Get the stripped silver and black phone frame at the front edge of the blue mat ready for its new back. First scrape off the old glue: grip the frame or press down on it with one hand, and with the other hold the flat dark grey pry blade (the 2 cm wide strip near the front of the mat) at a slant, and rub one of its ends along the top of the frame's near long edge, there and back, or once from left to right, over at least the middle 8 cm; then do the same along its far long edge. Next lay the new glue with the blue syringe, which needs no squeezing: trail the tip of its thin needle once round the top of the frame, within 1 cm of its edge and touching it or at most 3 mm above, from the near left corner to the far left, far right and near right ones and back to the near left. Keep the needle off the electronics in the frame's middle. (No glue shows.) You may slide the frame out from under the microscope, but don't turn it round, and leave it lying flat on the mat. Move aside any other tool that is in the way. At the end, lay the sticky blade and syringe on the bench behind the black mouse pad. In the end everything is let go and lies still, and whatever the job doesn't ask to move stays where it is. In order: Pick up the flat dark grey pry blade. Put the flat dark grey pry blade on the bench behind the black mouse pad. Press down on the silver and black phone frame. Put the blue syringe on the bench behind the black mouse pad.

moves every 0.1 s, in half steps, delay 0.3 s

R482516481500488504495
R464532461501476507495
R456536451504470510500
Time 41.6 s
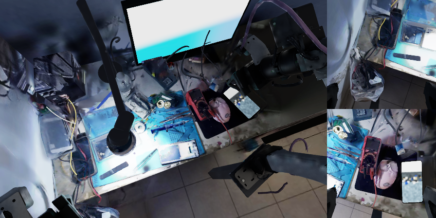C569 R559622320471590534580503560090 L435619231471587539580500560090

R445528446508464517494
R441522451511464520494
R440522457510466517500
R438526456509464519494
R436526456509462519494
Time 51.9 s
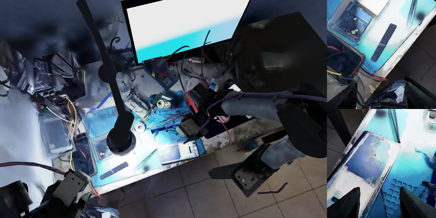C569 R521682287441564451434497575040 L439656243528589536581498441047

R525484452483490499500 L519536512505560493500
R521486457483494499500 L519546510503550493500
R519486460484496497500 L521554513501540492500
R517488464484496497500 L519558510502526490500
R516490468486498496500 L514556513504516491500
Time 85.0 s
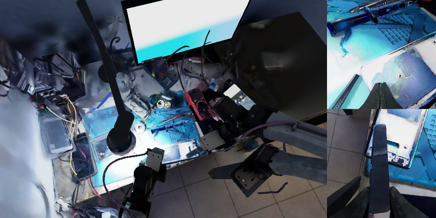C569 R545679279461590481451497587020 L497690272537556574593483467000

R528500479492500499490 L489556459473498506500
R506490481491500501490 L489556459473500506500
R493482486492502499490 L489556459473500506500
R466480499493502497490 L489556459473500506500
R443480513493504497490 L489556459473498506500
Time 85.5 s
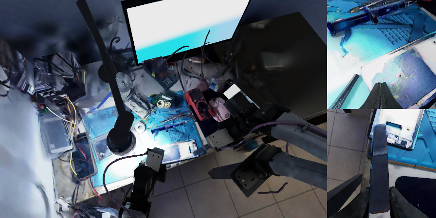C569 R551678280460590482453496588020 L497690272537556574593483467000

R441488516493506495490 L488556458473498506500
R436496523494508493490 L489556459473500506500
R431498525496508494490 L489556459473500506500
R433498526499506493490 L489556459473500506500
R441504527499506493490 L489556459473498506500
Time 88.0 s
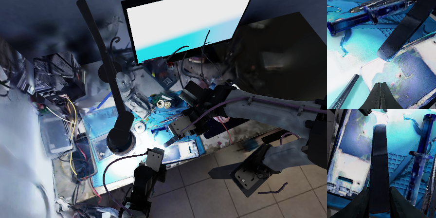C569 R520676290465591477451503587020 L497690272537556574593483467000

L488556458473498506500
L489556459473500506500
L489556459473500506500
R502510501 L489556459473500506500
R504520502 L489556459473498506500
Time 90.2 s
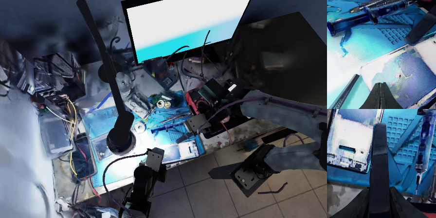C569 R535679293462590480455500589020 L497690272537556574593483467000

R552510485499494497490 L489556459473498506500
R544510484499494497490 L488556458473498506500
R539508486497494497490 L488556458473498506500
R537508485497496497490 L489556459473500506500
R534508486 L489556459473500506500
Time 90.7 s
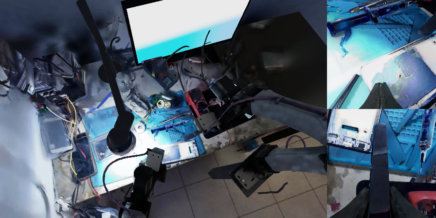C569 R544679295460590482457498590020 L497690272537556574593483467000

R534508486496498498490 L489556459473500506500
R532508485 L489556459473498506500
R526508485 L489556459473498506500
R519508482 L489556459473500506500
R515508480 L489556459473500506500
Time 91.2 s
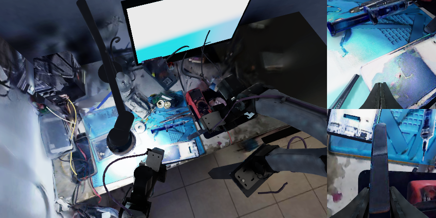C569 R548679296459590483458498591020 L497690272537556574593483467000

R515508480 L489556459473500506500
R515508480 L488556458473498506500
R515508480 L489556459473498506500
R512506483 L489556459473498506500
R510506487 L489556459473500506500
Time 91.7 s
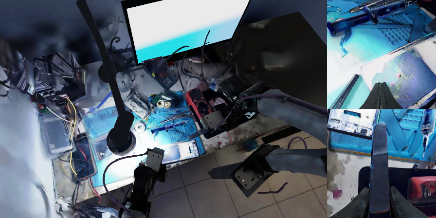C569 R548679296459590483457498590020 L497690272537556574593483467000

R509506489 L489556459473500506500
R508506492 L489556459473500506500
R507504494 L489556459473498506500
R506504496 L488556458473498506500
R505504498 L488556458473498506500
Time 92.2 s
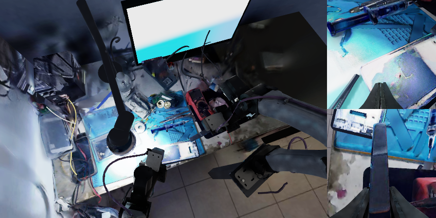C569 R549680294459589481456499590020 L497690272537556574593483467000

R504504500 L489556459473500506500
R503504499 L489556459473500506500
R503502499 L489556459473500506500
R503502499 L489556459473498506500
R504502500 L488556458473498506500
R504502500 L489556459473498506500
L489556459473500506500
L489556459473500506500
R498486499 L489556459473500506500
R496470498 L489556459473500506500
R493452497 L488556458473498506500
R485434500 L488556458473498506500
R457436484504498506490 L488556458473498506500
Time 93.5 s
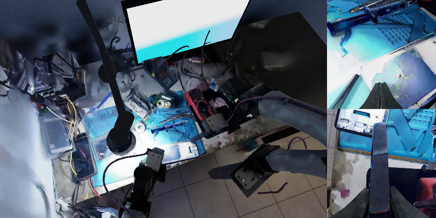C569 R550680293461590479456502590020 L497690272537556574593483467000

R433442467504496510490 L489556459473500506500
R433456469503498512490 L489556459473500506500
R428466469503502514490 L489556459473500506500
R418472467502506516490 L488556458473498506500
R417474471503504519490 L489556459473498506500
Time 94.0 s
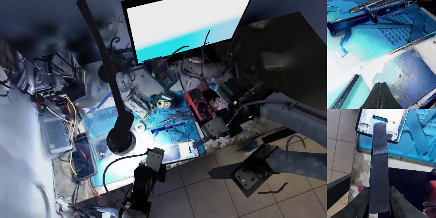C569 R548674285471593476449506586020 L497690272537556574593483467000

R411476475502504520490 L488556458473498506500
R413478480501506522490 L489556459473500506500
R410480481501504522490 L489556459473500506500
R420478488500506522490 L489556459473500506500
R421478497500506522490 L488556458473498506500
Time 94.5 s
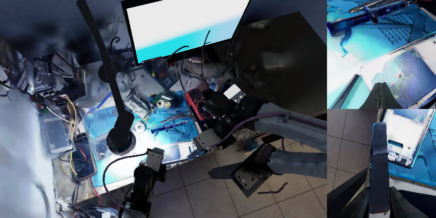C569 R541674277475594476447507585020 L497690272537556574593483467000

R421474501499506523490 L488556458473498506500
R419472500501502524490 L489556459473498506500
R419468502500502526490 L489556459473500506500
R422466504500502526490 L489556459473500506500
R424468505500502526490 L489556459473500506500
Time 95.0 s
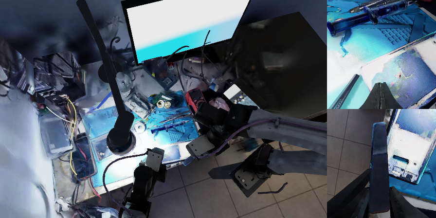C569 R537677273478594475447510585020 L497690272537556574593483467000

R425468503500500526490 L489556459473498506500
R425468503500500526490 L489556459473498506500
R427468504497500527490 L489556459473500506500
R433466504497502527490 L489556459473500506500
R438466504497502527490 L489556459473500506500
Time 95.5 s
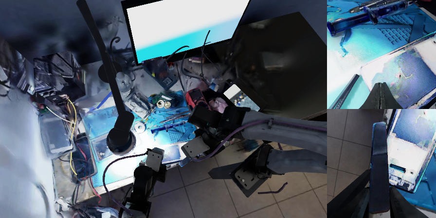C569 R533677272478595476447509584020 L497690272537556574593483467000

R439464505497500527490 L489556459473498506500
R440464503497500527490 L488556458473498506500
R440464503497500527490 L488556458473498506500
R445470501498500525490 L489556459473500506500
R461478499497500518490 L489556459473500506500
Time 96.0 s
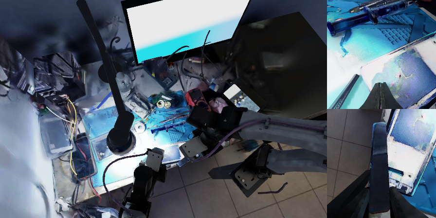C569 R532677273477594476447508585020 L497690272537556574593483467000

R478488495495500511490 L489556459473500506500
R490492498498500506490 L489556459473498506500
R496496498 L488556458473498506500
L489556459473500506500
L489556459473500506500
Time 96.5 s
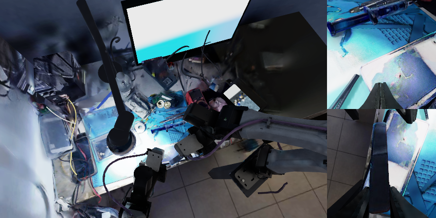C569 R525673273467591476447504585020 L497690272537556574593483467000

L489556459473500506500
R504516502502500494490 L489556459473498506500
R504532502506500492490 L488556458473498506500
R504538502503500493490 L488556458473498506500
R509544504503502493490 L489556459473500506500
R518544503504502491490 L489556459473500506500
R523544503505502489490 L489556459473500506500
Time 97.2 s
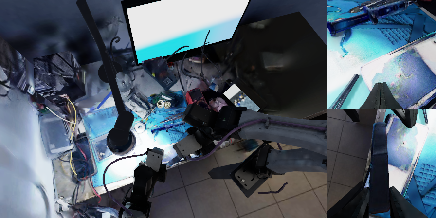C569 R524674273467591475446503584020 L497690272537556574593483467000

R524540504505502487490 L489556459473500506500
R526536505504502486490 L489556459473498506500
R534526506504502491490 L488556458473498506500
R543518507502500494490 L488556458473498506500
R561520504501500492490 L489556459473500506500
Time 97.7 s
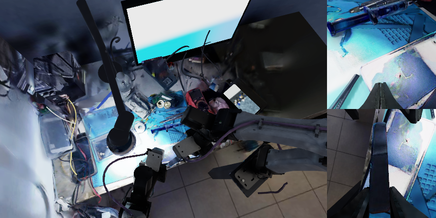C569 R524678273468592476447504584020 L497690272537556574593483467000

R573520503502500490490 L489556459473500506500
R576520500500498489490 L489556459473500506500
R577520498500498489490 L489556459473498506500
R577520498499498491490 L488556458473498506500
R578520496499498491490 L489556459473500506500
